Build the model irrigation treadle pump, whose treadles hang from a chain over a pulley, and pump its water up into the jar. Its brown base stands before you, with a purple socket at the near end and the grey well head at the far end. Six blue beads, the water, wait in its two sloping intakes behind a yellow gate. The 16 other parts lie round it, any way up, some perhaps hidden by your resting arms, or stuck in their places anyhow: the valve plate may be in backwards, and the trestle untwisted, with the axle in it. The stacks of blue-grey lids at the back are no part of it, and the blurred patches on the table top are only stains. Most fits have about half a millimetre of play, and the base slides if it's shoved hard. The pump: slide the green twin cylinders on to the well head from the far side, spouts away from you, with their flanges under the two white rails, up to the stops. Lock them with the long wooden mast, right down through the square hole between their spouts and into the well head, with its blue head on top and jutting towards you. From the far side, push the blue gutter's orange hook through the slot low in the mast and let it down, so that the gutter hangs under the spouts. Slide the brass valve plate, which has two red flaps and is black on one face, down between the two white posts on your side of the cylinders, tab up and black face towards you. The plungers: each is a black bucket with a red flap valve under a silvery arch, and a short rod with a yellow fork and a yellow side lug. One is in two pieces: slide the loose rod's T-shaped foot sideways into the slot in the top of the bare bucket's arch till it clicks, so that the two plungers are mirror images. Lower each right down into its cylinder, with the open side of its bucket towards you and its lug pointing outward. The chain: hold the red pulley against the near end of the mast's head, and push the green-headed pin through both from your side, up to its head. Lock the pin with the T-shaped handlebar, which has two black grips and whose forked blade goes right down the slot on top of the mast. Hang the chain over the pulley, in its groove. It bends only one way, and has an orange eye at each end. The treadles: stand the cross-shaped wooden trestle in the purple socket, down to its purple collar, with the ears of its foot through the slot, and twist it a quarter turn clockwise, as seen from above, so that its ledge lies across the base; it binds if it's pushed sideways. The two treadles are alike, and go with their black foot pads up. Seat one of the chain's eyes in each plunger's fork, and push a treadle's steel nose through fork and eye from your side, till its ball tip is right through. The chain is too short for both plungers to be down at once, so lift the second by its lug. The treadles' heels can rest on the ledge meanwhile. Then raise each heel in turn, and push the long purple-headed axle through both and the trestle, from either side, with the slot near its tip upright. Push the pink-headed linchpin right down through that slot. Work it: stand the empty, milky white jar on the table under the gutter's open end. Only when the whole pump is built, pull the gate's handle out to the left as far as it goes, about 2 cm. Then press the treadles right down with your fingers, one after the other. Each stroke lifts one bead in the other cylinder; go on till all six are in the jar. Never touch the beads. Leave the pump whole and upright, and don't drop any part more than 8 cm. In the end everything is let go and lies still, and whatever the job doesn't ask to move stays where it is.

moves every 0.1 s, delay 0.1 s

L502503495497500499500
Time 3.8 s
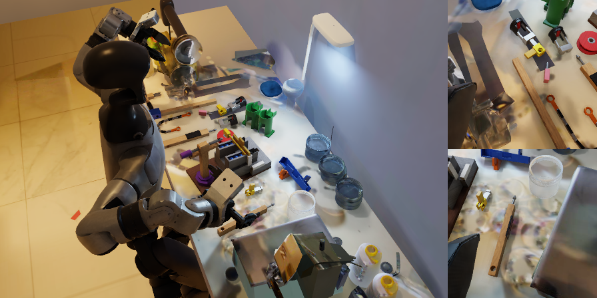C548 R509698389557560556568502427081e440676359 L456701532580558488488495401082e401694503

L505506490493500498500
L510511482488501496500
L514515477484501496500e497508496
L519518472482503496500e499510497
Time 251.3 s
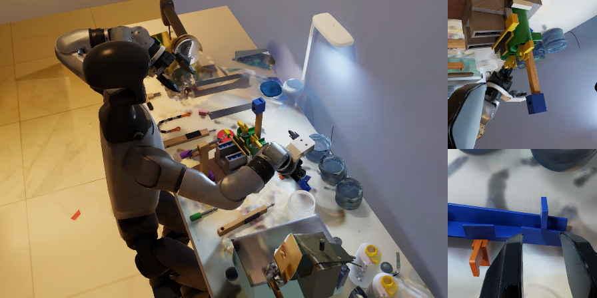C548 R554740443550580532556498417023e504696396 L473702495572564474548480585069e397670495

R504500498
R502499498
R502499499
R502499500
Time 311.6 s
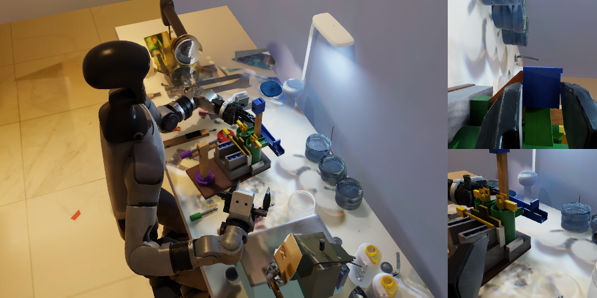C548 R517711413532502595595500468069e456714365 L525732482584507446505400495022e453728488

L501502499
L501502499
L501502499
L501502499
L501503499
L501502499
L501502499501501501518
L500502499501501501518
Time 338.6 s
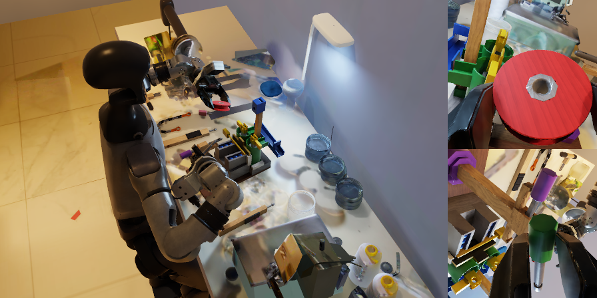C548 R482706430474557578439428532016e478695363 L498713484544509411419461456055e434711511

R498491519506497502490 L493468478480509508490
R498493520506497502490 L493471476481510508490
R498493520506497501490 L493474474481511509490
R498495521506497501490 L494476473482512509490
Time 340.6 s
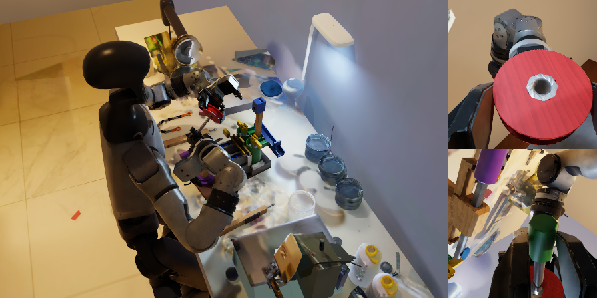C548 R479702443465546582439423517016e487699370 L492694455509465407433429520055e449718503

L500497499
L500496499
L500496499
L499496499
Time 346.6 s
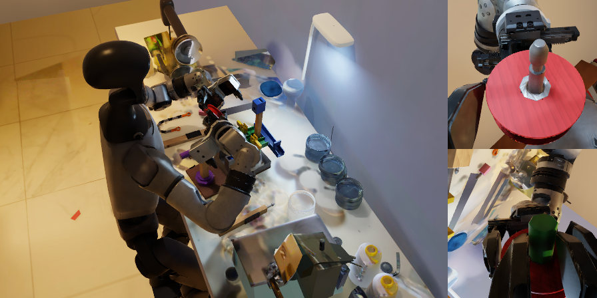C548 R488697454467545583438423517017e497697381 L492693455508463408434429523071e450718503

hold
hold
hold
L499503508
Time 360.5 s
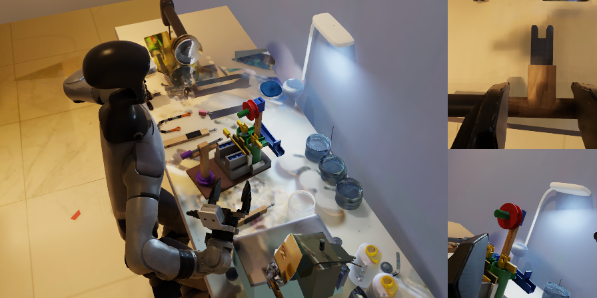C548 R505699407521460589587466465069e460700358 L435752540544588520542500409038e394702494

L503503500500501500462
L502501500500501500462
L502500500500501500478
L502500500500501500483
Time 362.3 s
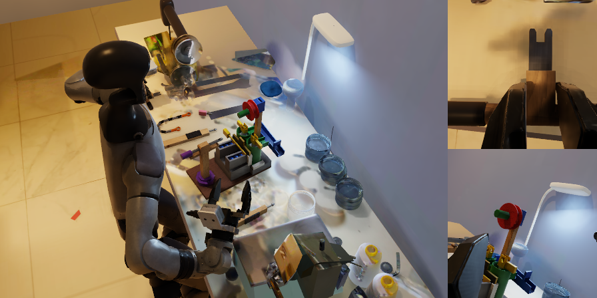C548 R505699407521460589587466465069e460700358 L436753541544588520542500409017e395702495

hold
L501494499
L501488499
L501482500
L503480500
L503486500
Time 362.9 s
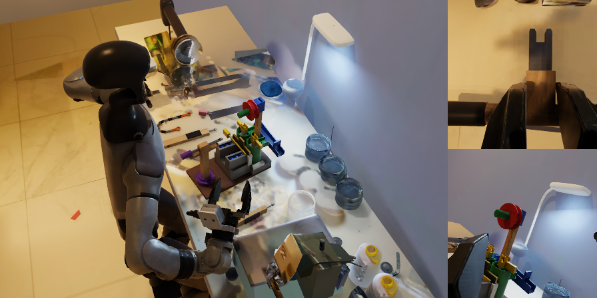C548 R505699407521460589587466465069e460700358 L435749541543588520541501409017e394701495

L502493500
L501497500
L501498500
hold
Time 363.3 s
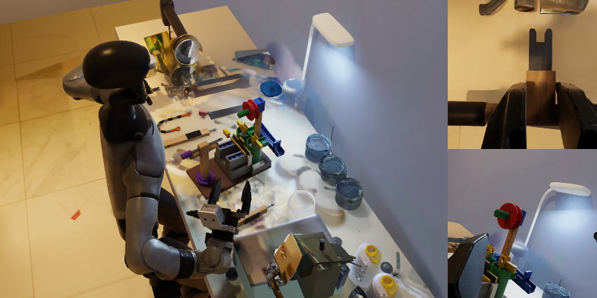C548 R505699407521460589587466465069e460700358 L436747541543588520541501409018e394699495

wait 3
L507499494498504502490e502497504
L516501482495513507490e507490511
L518503476493516509490e509488513
L510504482494510506490e506493508
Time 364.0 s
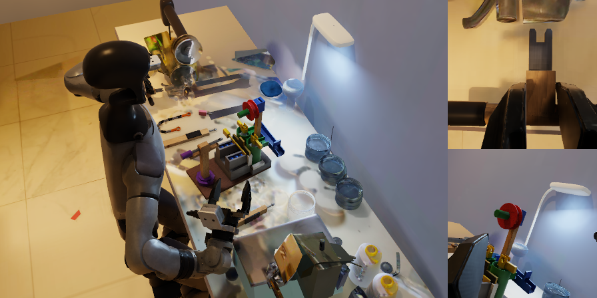C548 R505699407521460589587466465069e460700358 L439746538541590514533500405018e395698497

L502504491497502502490
L499502497
L500501498
hold
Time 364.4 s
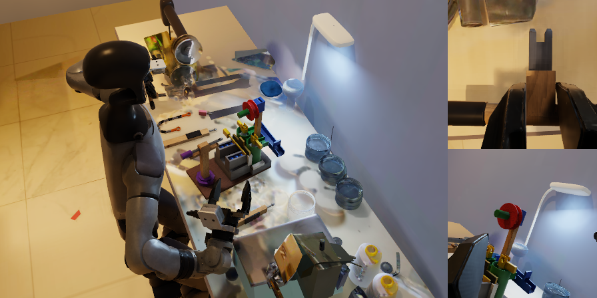C548 R505699407521460589587466465069e460700358 L441747534538592509527498404018e397696499

hold
L525496491500510494490e505501504
L575482463501530481490e515501514
L608467429501547471490e524499521
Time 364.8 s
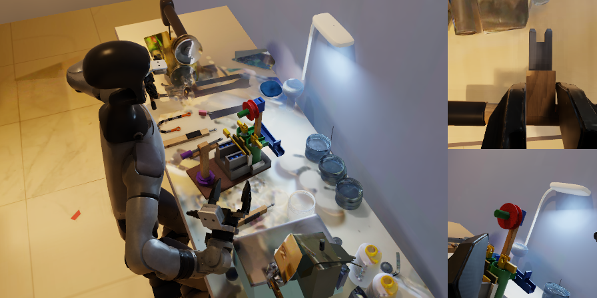C548 R505699407521460589587466465069e460700358 L447746532542590506520497402018e398696500

L592466422499543473490e522498518
L545482449497524485490e512498509
L513495480497508495490
L503499496
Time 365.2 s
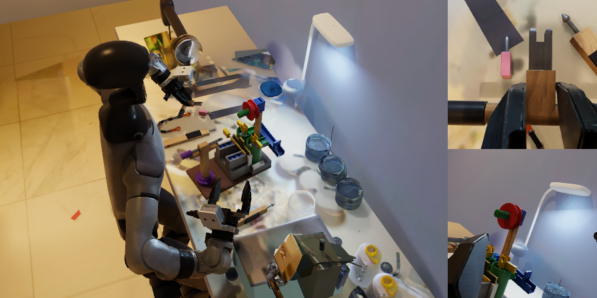C548 R505699407521460589587466465069e460700358 L473737512562576484477498403018e404696505

L502499499
hold
hold
L502499500e501501500
L504499501500501498490e502503501
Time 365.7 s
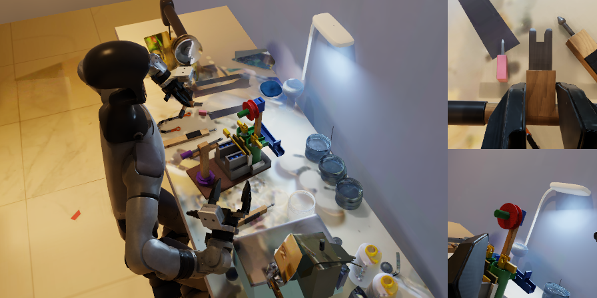C548 R505699407521460589587466465069e460700358 L474737512563576483476498403018e404696505

L508498501501502497490e503505501
L511497503502502495490e505508502
L514497504502503494490e507511503
L517496504502504494490e510513503
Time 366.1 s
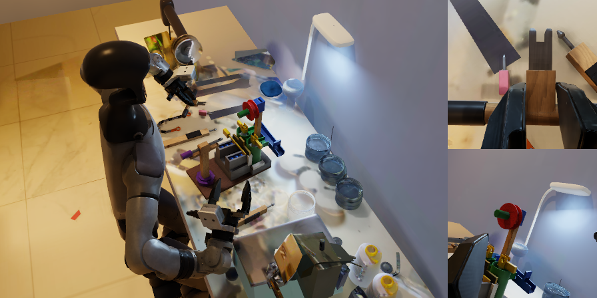C548 R505699407521460589587466465069e460700358 L477735512566573481473499404018e406698506

L520496503503505493490e513514504
L522496502504506493490e515515505
L525495501504507493490e518515505
L528493499505509492490e522515506
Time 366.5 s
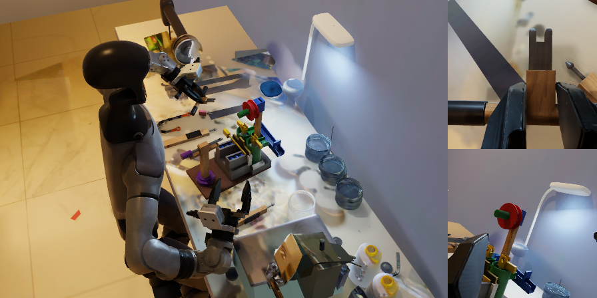C548 R505699407521460589587466465069e460700358 L485732512572566479467506406018e411703508

L529492497506510493490e525513506
L530491495507511493490e527512506
L532489493508512493490e530509506
L533488492510512494490e532506505
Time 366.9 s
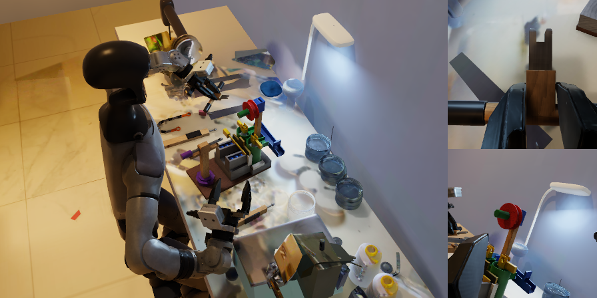C548 R505699407521460589587466465069e460700358 L497727510576559473456516412018e420707510

L533485490512513495490e534503505
L532484489513513495490e535500504
L531483488514513495490e534496503
L529481488515512496490e533493502
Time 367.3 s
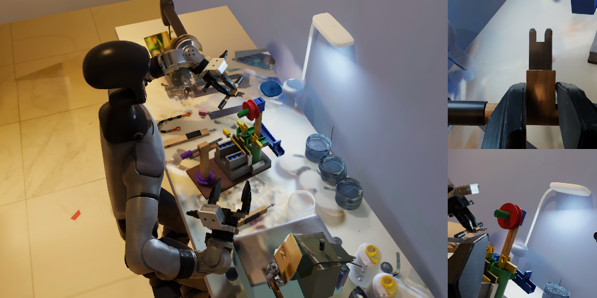C548 R505699407521460589587466465069e460700358 L510720506576556468444532423018e433708512

L528479487516512496490e533490501
L525478488517510496490e531488500
L523478489517509497490e528486499
L521478490517508497490e526484498
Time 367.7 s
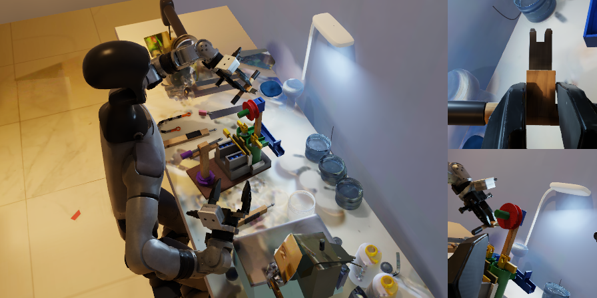C548 R505699407521460589587466465069e460700358 L519712501575558467436548440018e444704512

L518478492516507497490e523484497
L515480493515505497490e519485497
L513481494514504497490e517486497
L511483495512503498490e514487497
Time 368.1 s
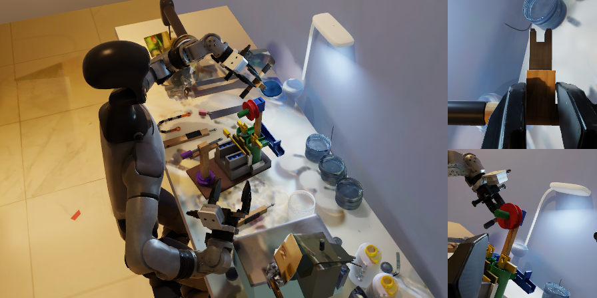C548 R505699407521460589587466465069e460700358 L525704498574561471434560455018e452699512

L508486497509502498490e511490497
L505489498506501498490e507493498
L503492499504501498490e504496499
L503492499502501498490
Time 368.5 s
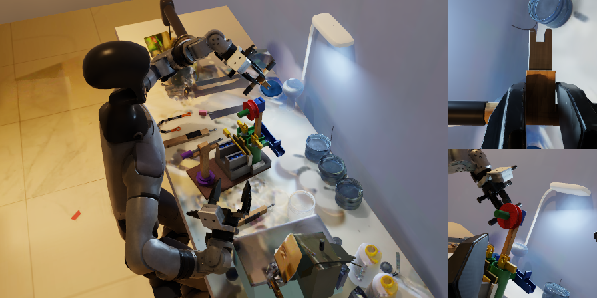C548 R505699407521460589587466465069e460700358 L527702497573563475433564462018e454697511

L503493499
L503493499
L503492499
L503492499
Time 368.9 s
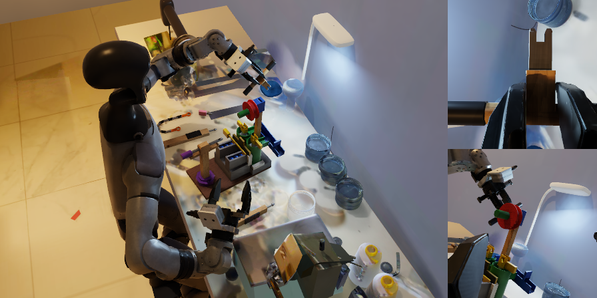C548 R505699407521460589587466465069e460700358 L527702497573563475432564463018e455696511

L502492499
L502493498
L503492498
L503492498
L502493499
L502493499
L502493499
L502492499
L502492499
L502493499
L502492499
L502492499
L502493499
L502492499
L502492499
L502493499
L502492499
L502492499
L502492499
L502493499
L504490496502501497490e504496499
L507483487504504495490e508493497
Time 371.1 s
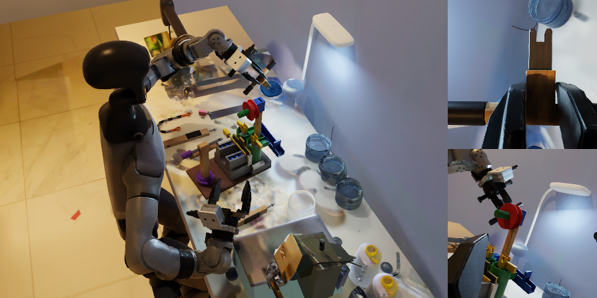C548 R505699407521460589587466465069e460700358 L527701497573563475432564463018e455696511

L511473475507509492490e514487495
L513464463511513490490e519481492
L512457453515517488490e522474489
L509454447518518488490e522469485
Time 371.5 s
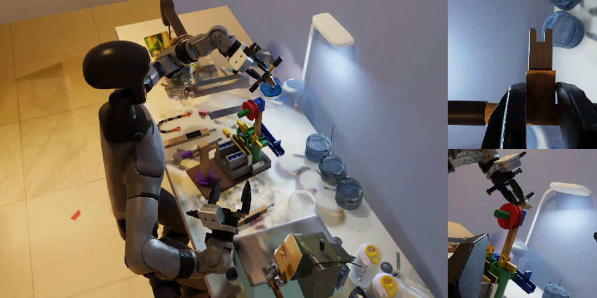C548 R505699407521460589587466465069e460700358 L531691487576558471436573478018e460691509

L504455445520518487490e520465483
L500457445522518487490e516463481
L496460448523516487490e512463480
L494465452522513488490e509465479
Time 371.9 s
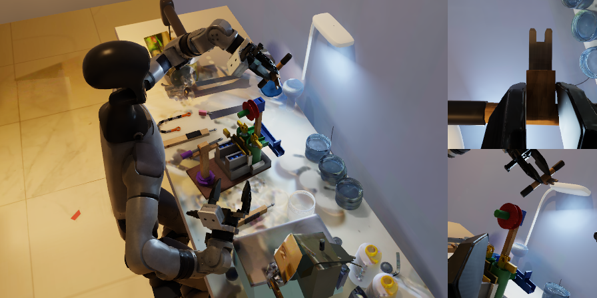C548 R505699407521460589587466465069e460700358 L532673467578552466448585512018e466679503

L492472461520510489490e505470481
L494479472516506491490e502476485
L497487484511503494490e500484490
L500494494505501497490e500492495
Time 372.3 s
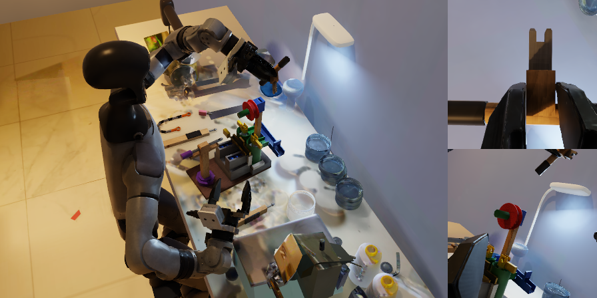C548 R505699407521460589587466465069e460700358 L528663452580550467463585538018e468668497

L501497499
L501496500
L501496500
L502496500
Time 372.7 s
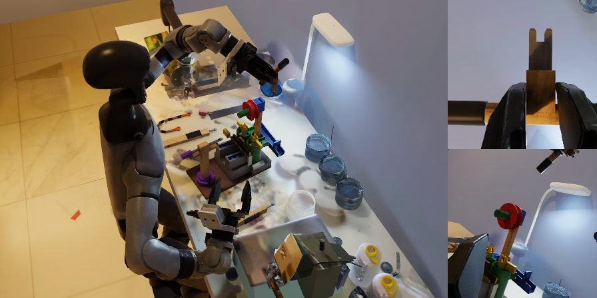C548 R505699407521460589587466465069e460700358 L528663451580550468464584541018e468667496

L501496500
L501496500
L501496500
L501496500
L501496500
L501496500
L501497501
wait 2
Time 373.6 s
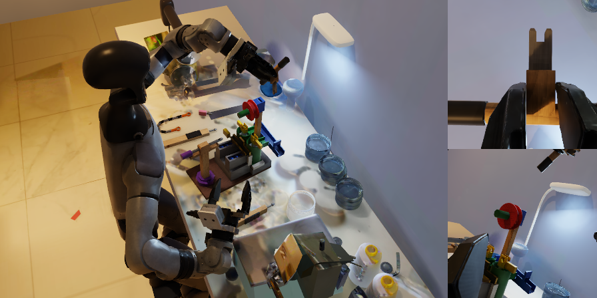C548 R505699407521460589587466465069e460700358 L529662452581550468464584541018e468667496

hold
L500501500503499500490e500498499
L500507498509500500490e500495497
L499515498517500501490e499492495
L498524499526499502490e498489493
L497531504533499503490e497486491
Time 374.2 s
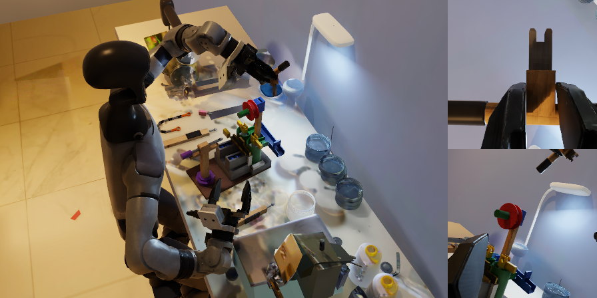C548 R505699407521460589587466465069e460700358 L528665451581553475464578551018e468664495

L497534512538497504490e496484490
L497534521541495505490e495484489
L497531529542493506490e494484489
L497526535540492506490e493485489
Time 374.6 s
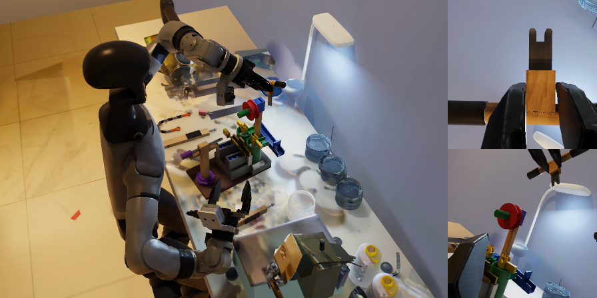C548 R505699407521460589587466465069e460700358 L527675455579561504460547579018e466658491

L496520539537491505490e493487491
L495514538532491505490e493489493
L495509532525492504490e495492494
L497506523516494503490e497495496
